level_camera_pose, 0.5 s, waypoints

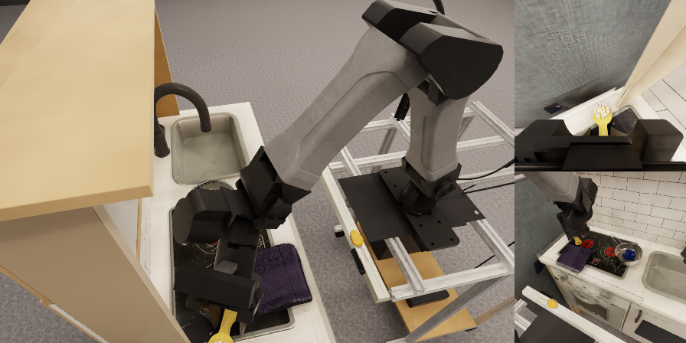R -43 529 148, -17 67 -72, -97 3 26, 40. Camera 612, 0 75 66, 100 0 0
R489632287483567428403503526040

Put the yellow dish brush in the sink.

R488633287480568429404502529040
